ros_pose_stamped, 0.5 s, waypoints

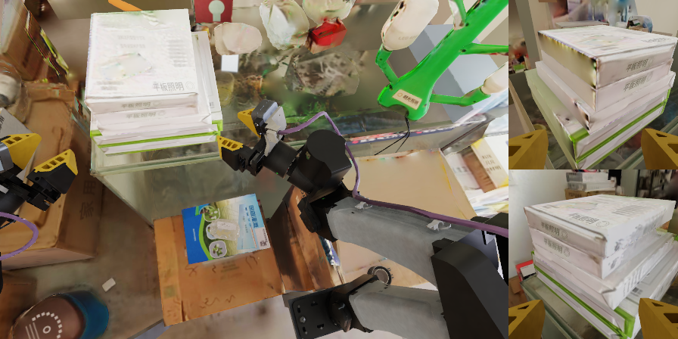R 361 -96 185, 75 66 -6, 66 -75 -1, 59. L 372 212 187, 78 -62 -7, -62 -79 1, 59. Camera 96 -22 615, 37 -20 -91, -23 -97 12
right_pose: {position: {x: 0.3613, y: -0.0962, z: 0.1854}, orientation: {x: -0.682, y: -0.255, z: -0.640, w: 0.246}}
right_gripper: {position: 0.0592}
left_pose: {position: {x: 0.3719, y: 0.2125, z: 0.1873}, orientation: {x: 0.693, y: -0.234, z: 0.643, w: 0.228}}
left_gripper: {position: 0.0586}

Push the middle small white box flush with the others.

right_pose: {position: {x: 0.3491, y: -0.0986, z: 0.1834}, orientation: {x: -0.685, y: -0.263, z: -0.633, w: 0.247}}
right_gripper: {position: 0.0599}
left_pose: {position: {x: 0.3547, y: 0.2002, z: 0.1859}, orientation: {x: 0.682, y: -0.263, z: 0.634, w: 0.254}}
left_gripper: {position: 0.0597}
